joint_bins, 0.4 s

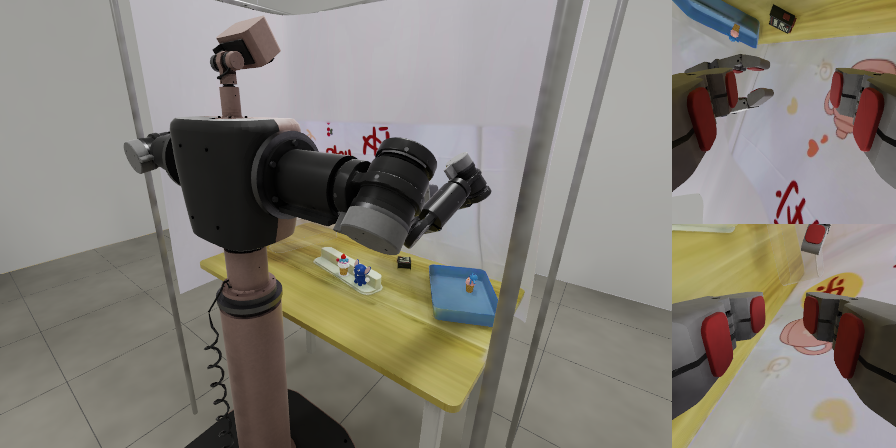R joints -43 114 -73 73 30 -93 39, 565 -41 169, 28 85 -45, 35 34 87, 45. L joints -100 -118 82 -125 -36 94 -149, 509 101 179, 54 -80 -27, 73 60 -33, 103. Camera -414 -637 572, 72 61 -34, 64 -76 0

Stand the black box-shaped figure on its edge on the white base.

100 142 149 132 152 153 175 107 145 127 126 141 102 91 129 255
